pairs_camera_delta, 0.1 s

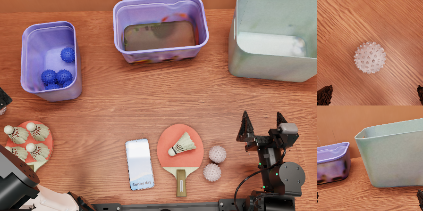R 285 32 746, -3 -93 38, 99 3 16, 93. L -516 2 839, -33 -3 94, 71 -66 23, 82. Camera 893, 0 -35 -94

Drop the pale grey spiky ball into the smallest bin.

R: position x=+0 y=+0 z=+0 rotation rx=+0.1 ry=+0.0 rz=+0.0 | L: position x=-1 y=+4 z=+6 rotation rx=-1.2 ry=+0.4 rz=+0.5 grip=+1
